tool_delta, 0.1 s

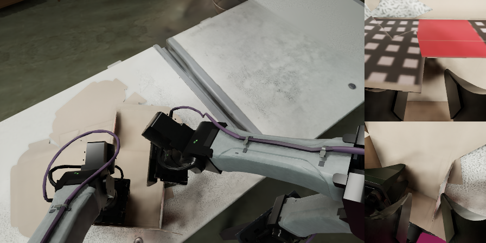R -62 609 141, -44 90 5, 90 44 -2, 43. L -160 667 94, -15 99 3, 6 -2 100, 52. Camera 685, 0 89 46, 100 0 0

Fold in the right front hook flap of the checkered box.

R489509504490496503499 L503495504502502500501
